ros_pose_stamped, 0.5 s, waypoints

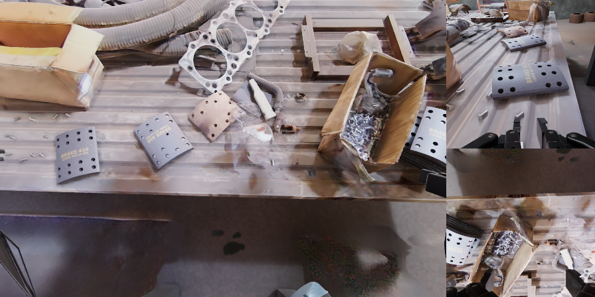R 372 -371 440, 50 -2 -87, 3 100 0, 88. L 512 809 86, 19 -82 -53, -98 -19 -4, 24. Camera 251 -1 838, 38 4 -93, 4 -100 -2
right_pose: {position: {x: 0.3724, y: -0.3706, z: 0.4404}, orientation: {x: 0.015, y: 0.966, z: -0.005, w: 0.257}}
right_gripper: {position: 0.0876}
left_pose: {position: {x: 0.5119, y: 0.8089, z: 0.0860}, orientation: {x: 0.670, y: -0.564, z: 0.384, w: 0.292}}
left_gripper: {position: 0.0236}

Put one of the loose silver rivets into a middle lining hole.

left_pose: {position: {x: 0.5179, y: 0.8168, z: 0.0329}, orientation: {x: 0.683, y: -0.533, z: 0.394, w: 0.307}}
left_gripper: {position: 0.0240}
